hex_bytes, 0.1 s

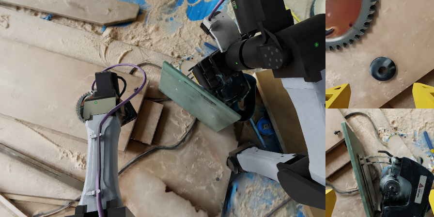R 129 463 249, -27 89 37, 80 0 60, 93. L -147 679 155, -9 99 13, 86 1 51, 61. Camera 769, 0 96 27, 100 0 0

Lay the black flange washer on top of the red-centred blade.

8008008008008008000007FD80683A80080080059C
